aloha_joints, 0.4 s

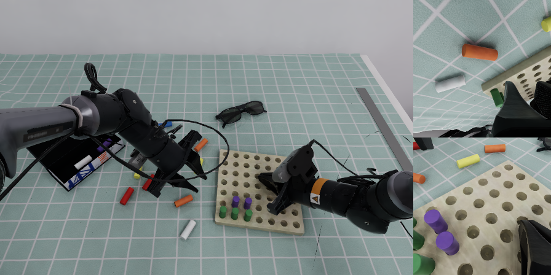R joints 16 109 -28 -37 -46 10, 331 -113 25, 58 60 -55, 72 -70 -1, 0. L joints -26 110 -70 -43 54 -45, 305 41 63, -11 -56 -82, 77 -57 28, 25. Camera 25 32 554, 63 -2 -78, -2 -100 2
[-0.457, 1.921, -1.227, -0.746, 0.942, -0.792, 0.25, 0.272, 1.896, -0.489, -0.640, -0.809, 0.173, 0.00]

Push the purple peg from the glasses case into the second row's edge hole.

[-0.342, 1.857, -1.216, -0.606, 0.921, -0.465, 0.26, 0.276, 1.893, -0.494, -0.653, -0.777, 0.188, 0.00]
